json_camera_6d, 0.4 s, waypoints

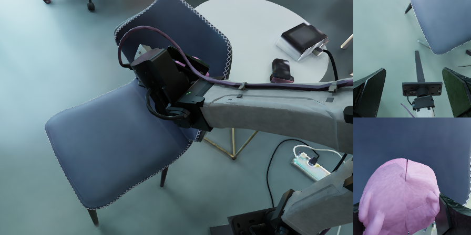R 42 -117 552, 12 -59 80, 45 -69 -58, 64. L -398 -44 292, -15 4 99, 98 -13 15, 87. Camera 1162, 8 -49 -87
{"right": {"position": [0.042, -0.117, 0.552], "rotation": [-0.887, -0.426, -0.180, 0.446, -0.686, -0.576], "gripper": 0.064}, "left": {"position": [-0.398, -0.044, 0.292], "rotation": [-0.131, -0.991, 0.025, 0.981, -0.126, 0.150], "gripper": 0.087}}

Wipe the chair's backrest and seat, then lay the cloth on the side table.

{"right": {"position": [0.064, -0.102, 0.543], "rotation": [-0.864, -0.483, -0.141, 0.463, -0.654, -0.599], "gripper": 0.058}, "left": {"position": [-0.398, -0.044, 0.292], "rotation": [-0.131, -0.991, 0.025, 0.981, -0.126, 0.150], "gripper": 0.087}}
